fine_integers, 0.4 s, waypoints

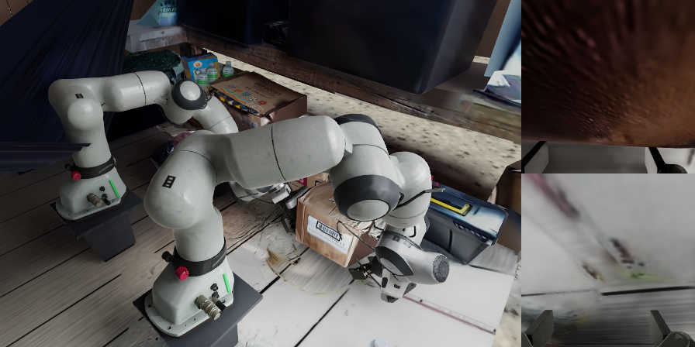R 503 -483 15, 24 66 -71, -96 28 -6, 88. L 515 -249 12, 4 -68 -73, -100 1 -7, 88. Camera -296 -744 921, 61 56 -56, 68 -74 0
50266,-48265,1535,-14809,19250,5372,8780,51513,-24918,1214,17678,-18372,7615,8762

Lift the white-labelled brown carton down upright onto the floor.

49583,-47708,3600,-15141,18605,5800,8780,51485,-24060,3355,17323,-18575,7651,8758
